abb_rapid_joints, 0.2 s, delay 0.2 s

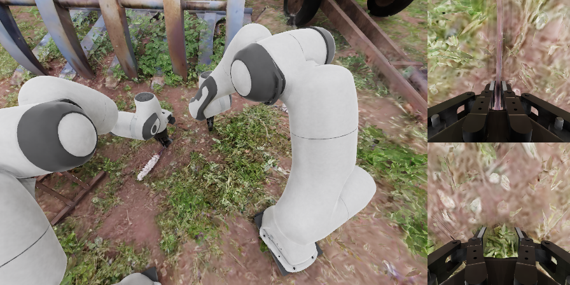R joints 5 35 0 -118 0 153 -110, 581 -230 32, -1 0 -100, 94 -34 -1, 38. L joints -10 40 -13 -111 16 149 -30, 560 37 27, -1 0 -100, -76 -65 1, 8. Camera -1 -1 802, 51 -22 -83, -40 -92 0
T_ROB_R: MoveAbsJ [5.0,35.2,0.2,-117.9,0.2,152.7,-110.2], vmax, fine, tool0;
T_ROB_R: g_MoveTo 38.2;
T_ROB_L: MoveAbsJ [-10.0,40.2,-13.2,-110.7,16.4,148.9,-29.8], vmax, fine, tool0;
T_ROB_L: g_MoveTo 8.0;

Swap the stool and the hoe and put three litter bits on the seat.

T_ROB_R: MoveAbsJ [5.1,36.8,0.1,-117.6,0.1,154.3,-110.1], vmax, fine, tool0;
T_ROB_L: g_MoveTo 0.1;
